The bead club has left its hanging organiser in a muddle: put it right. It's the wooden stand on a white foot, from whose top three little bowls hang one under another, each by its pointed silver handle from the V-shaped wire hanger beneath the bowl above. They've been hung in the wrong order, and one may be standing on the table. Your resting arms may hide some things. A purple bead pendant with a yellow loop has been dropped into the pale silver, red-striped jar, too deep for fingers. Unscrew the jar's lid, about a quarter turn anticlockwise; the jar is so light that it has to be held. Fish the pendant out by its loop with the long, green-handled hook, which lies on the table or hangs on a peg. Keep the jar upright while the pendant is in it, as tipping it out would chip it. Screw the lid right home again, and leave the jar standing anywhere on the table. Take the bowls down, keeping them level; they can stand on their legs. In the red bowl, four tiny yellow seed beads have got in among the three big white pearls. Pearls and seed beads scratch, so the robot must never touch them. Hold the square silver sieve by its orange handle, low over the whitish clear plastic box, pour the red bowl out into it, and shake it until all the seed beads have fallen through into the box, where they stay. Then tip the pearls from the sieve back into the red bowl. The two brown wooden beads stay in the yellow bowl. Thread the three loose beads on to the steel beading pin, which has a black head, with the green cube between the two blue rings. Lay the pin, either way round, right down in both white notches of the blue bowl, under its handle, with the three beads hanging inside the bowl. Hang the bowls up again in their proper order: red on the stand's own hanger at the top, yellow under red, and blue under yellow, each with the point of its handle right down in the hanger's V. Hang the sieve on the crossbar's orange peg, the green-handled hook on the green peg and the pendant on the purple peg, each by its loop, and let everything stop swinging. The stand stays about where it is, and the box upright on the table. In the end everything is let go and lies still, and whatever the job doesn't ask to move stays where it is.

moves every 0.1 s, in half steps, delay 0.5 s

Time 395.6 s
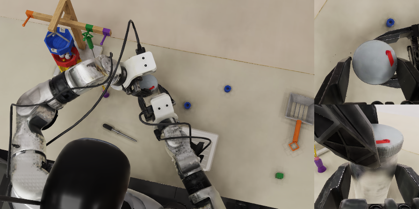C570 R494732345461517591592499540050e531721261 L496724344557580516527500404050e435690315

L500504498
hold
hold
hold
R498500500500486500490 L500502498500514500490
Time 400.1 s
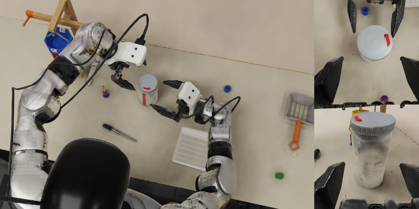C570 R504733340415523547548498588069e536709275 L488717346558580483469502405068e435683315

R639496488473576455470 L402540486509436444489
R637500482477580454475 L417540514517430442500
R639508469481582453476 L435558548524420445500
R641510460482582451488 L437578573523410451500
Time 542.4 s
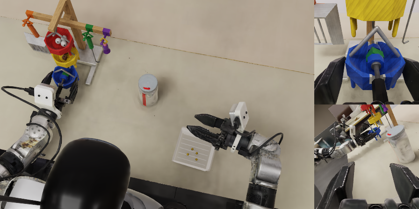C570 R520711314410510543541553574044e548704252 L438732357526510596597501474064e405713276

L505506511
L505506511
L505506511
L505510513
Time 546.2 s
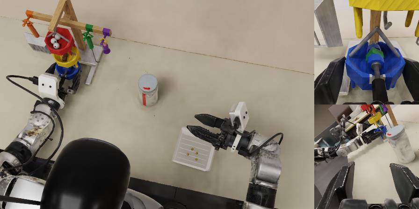C570 R520711314410510543541553574044e548704252 L438737363527513596596501473064e409715280

L502482475
L502482475
L501486485
L498494492
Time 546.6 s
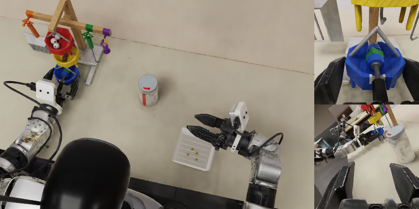C570 R520711314410510543541553574044e548704252 L438737359527513596596501473064e406714277

L496500499
L494502499
L494502499
L494502499
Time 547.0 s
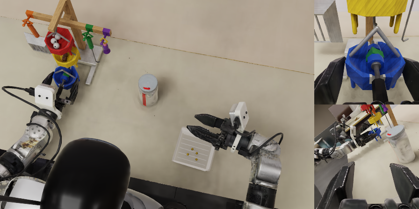C570 R520711314410510543541553574044e548704252 L439733355527512596596501473064e404713275

L496502499
hold
hold
hold
hold
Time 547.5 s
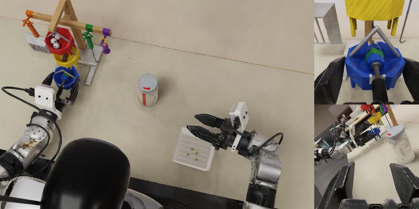C570 R520711314410510543541553574044e548704252 L438733355526512596596501473064e404712274

L503502503
L506502509498498499490
L507502513
L506504515
L506506515
L506506515
L506506515
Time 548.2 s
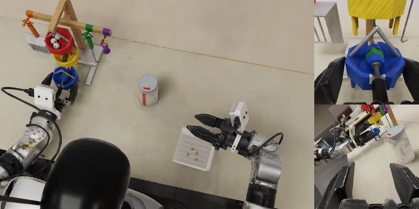C570 R520711314410510543541553574044e548704252 L438733355526512596597501474064e404712275

L506504515
L505506511
L503506505
L502506501
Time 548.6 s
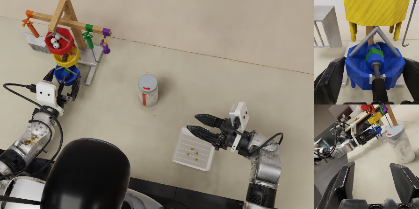C570 R520711314410510543541553574044e548704252 L439733358525512596597501475064e405713277

L502504501
hold
hold
hold
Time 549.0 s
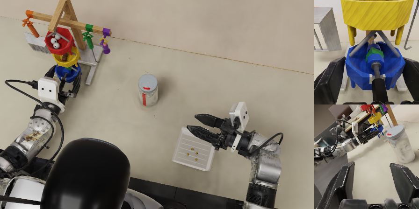C570 R520711314410510543541553574044e548704252 L440733360525512596597501475064e406714278

hold
hold
hold
L500500502
L501500504
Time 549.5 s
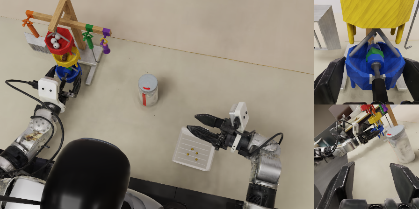C570 R520711314410510543541553574044e548704252 L440733360525513596597501475064e406714278

L501502506
L501504506
L501502506
L502502508
L502500510
L502500510
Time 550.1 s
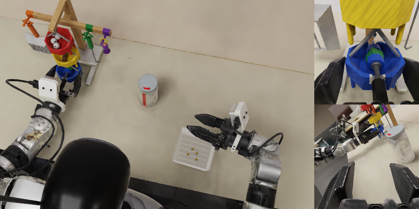C570 R520711314410510543541553574044e548704252 L440733361525512596597500475064e407714279

L502500510
L502502510
L503506512
L503508512
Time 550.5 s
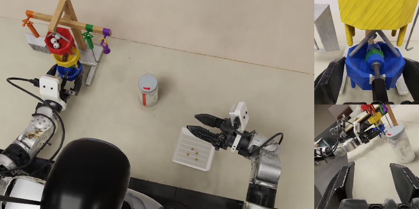C570 R520711314410510543541553574044e548704252 L441733362525512596597500475064e408714280

L502512508
L501514504
L500508502
hold
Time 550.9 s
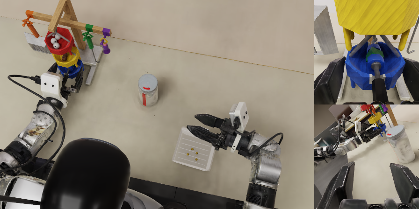C570 R520711314410510543541553574044e548704252 L441734364525513596597500475064e409715281

hold
hold
hold
hold
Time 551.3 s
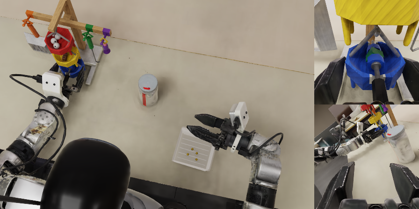C570 R520711314410510543541553574044e548704252 L441736365524513596597499476064e410716282

hold
hold
hold
hold
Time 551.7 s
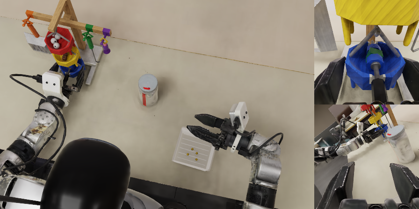C570 R520711314410510543541553574044e548704252 L441736365525513596597499475064e410716282

hold
L500500500500500500519
L500500500500500500519
L500500500500500500517
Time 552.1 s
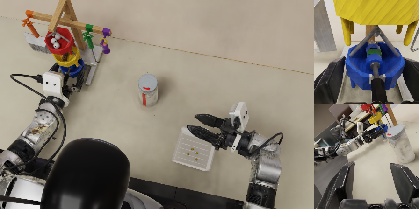C570 R520711314410510543541553574044e548704252 L441736365525513596597500475064e410716282

hold
hold
hold
hold
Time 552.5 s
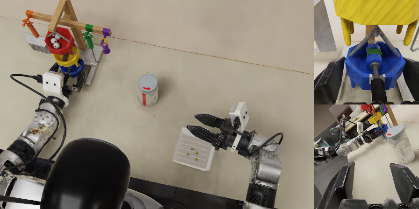C570 R520711314410510543541553574044e548704252 L441736365525513596597500475081e410716282

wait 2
L489496463
L480490427
L477464405
L480434408507502496500
L482416416507502496500
L483406420507502494500
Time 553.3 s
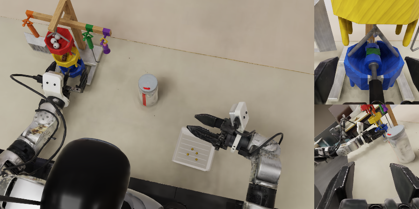C570 R520711314410510543541553574044e548704252 L441737363525514596597500475082e408715279

L484400424507500494500
L482398424504500493500
L491424455506500492500
L501450485508500492500e498474482
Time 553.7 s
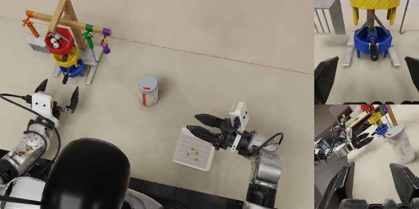C570 R520711314410510543541553574044e548704252 L435732346525516596597502474082e400706268

L501476504507498494500e502506491
hold
L500504498
L497506497
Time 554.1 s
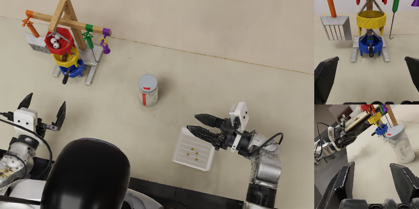C570 R520711314410510543541553574044e548704252 L432718332526516595596502474082e394692260

L497506497
L498504499
hold
hold
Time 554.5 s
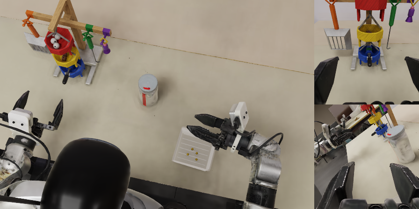C570 R520711314410510543541553574044e548704252 L432715333525511596597501474082e394690259

hold
hold
hold
hold
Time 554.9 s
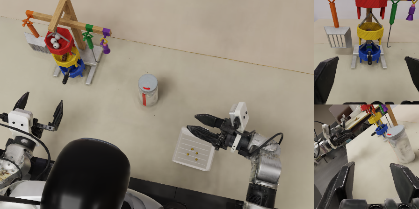C570 R520711314410510543541553574044e548704252 L432715333525513596597500475082e394689259

hold
hold
hold
hold
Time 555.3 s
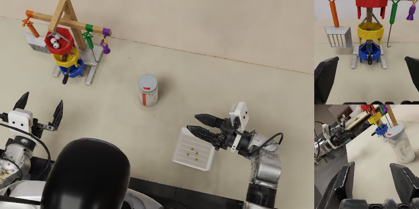C570 R520711314410510543541553574044e548704252 L432715333525512596597500475082e394689259

hold
hold
hold
hold
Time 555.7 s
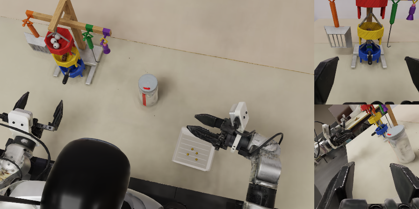C570 R520711314410510543541553574044e548704252 L432715333525512596597500475082e394689259

hold
hold
hold
hold
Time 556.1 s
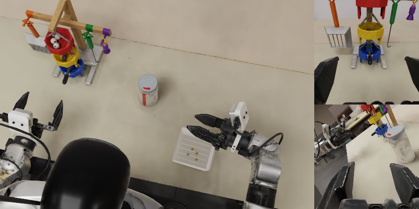C570 R520711314410510543541553574044e548704252 L432715333525512596597500475082e394689259

hold
hold
hold
hold
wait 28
done
